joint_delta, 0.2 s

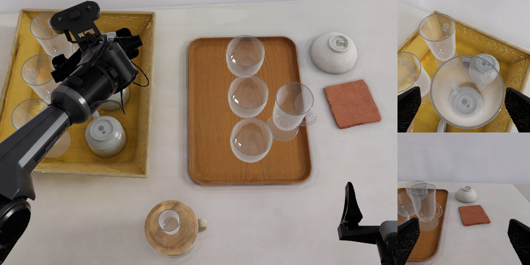R joints -3 2 0 -1 15 -1, 187 -308 203, 98 -4 -21, -3 -100 3, 100. L joints -28 108 -88 48 54 -79, 468 188 200, 61 33 -72, 46 -89 -1, 95. Camera 12 -9 863, 40 0 -92, -2 -100 -1

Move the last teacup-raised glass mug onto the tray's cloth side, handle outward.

L511522495520479481496
